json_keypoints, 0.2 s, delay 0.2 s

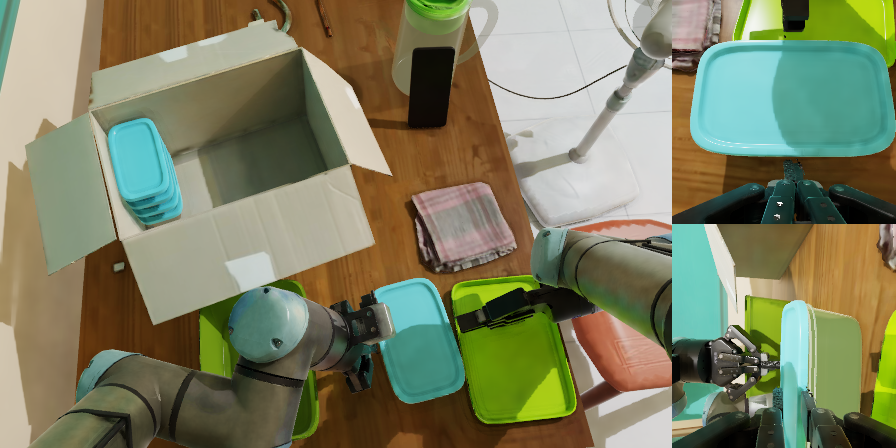R 304 -245 88, -13 97 -23, 3 -22 -97, 17. L 287 -93 68, 6 -40 -91, -99 -12 -1, 0. Camera 119 -26 901, 41 -5 -91, -12 -99 0
{"right": {"points": [320.1, -360.3, 115.4, 303.7, -240.3, 106.4, 304.8, -248.7, 70.2]}, "left": {"points": [280.0, -45.0, 177.7, 276.8, -94.5, 68.0, 296.8, -92.0, 68.1]}}

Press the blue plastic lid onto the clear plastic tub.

{"right": {"points": [320.1, -360.2, 115.5, 303.6, -240.3, 106.3, 304.7, -248.5, 70.3]}, "left": {"points": [279.7, -45.5, 169.9, 276.5, -94.9, 60.2, 296.4, -92.4, 60.3]}}
